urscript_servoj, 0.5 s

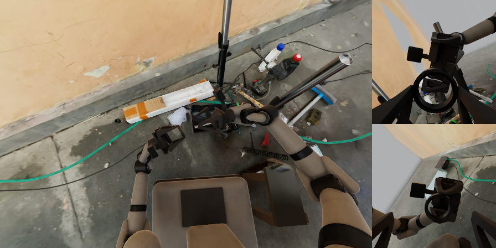R joints -29 41 -35 -99 74 45 -59, 421 21 412, -16 99 1, 59 10 -80, 89. L joints 21 26 -1 -109 33 -44 -72, 389 92 379, 26 -87 42, -80 -44 -41, 50. Camera 256 98 946, 28 -6 -96, -6 -100 4
servoj([-0.5093, 0.7158, -0.6039, -1.7324, 1.2878, 0.7906, -1.0224]) # right
rq_move(3) # right
servoj([0.3745, 0.4554, -0.0125, -1.8946, 0.5740, -0.7652, -1.2479]) # left
rq_move(113) # left

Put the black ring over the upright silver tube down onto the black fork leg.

servoj([-0.5075, 0.7131, -0.6017, -1.7329, 1.2936, 0.7865, -1.0197]) # right
rq_move(2) # right
servoj([0.3499, 0.4212, -0.0393, -1.8963, 0.5606, -0.7608, -1.2269]) # left
rq_move(233) # left
